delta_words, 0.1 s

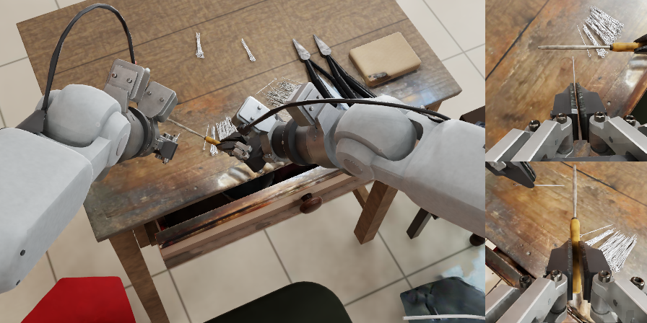R -32 867 493, -62 70 36, 49 0 87, 9. L -114 857 486, 20 89 41, 90 0 -43, 2. Camera 937, 0 88 47, 100 0 0

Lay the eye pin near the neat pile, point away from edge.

R tipaway 0 close 9 L right 2 up 4 away 2 tipaway 0 close 2
